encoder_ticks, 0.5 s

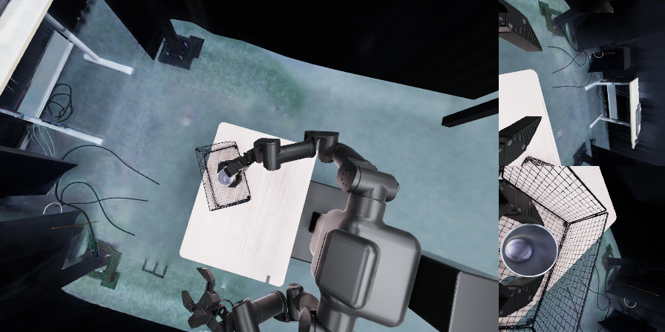R joints -8 -31 17 -115 -5 55 43, 484 -120 108, 41 56 -72, 81 -59 0, 84. L joints 0 10 21 -133 -26 66 -61, 489 334 228, 80 -23 -56, -27 -96 0, 108. Camera 348 -124 1154, 3 -9 -100, -96 -28 0
1956,1696,2246,736,1995,2676,2535,84,2043,2157,2292,535,1754,2802,1359,108

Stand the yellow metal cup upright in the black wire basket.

1961,1699,2248,752,1998,2658,2532,72,2043,2157,2292,535,1754,2802,1359,108
